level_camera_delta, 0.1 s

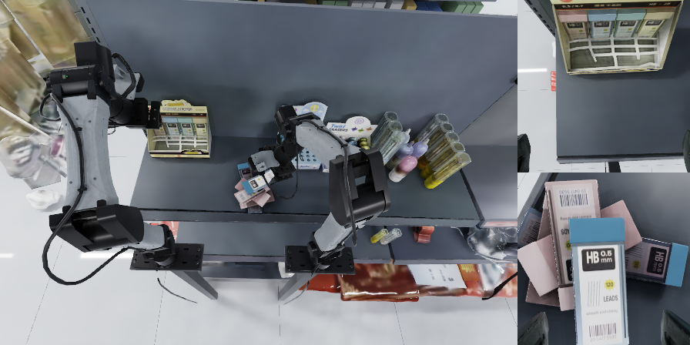R 45 746 429, -43 90 -7, -45 -15 88, 73. L -294 544 461, 2 89 45, 100 -2 -1, 98. Camera 844, 2 87 50, 100 -3 0

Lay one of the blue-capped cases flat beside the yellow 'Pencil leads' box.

R500500500500500500499
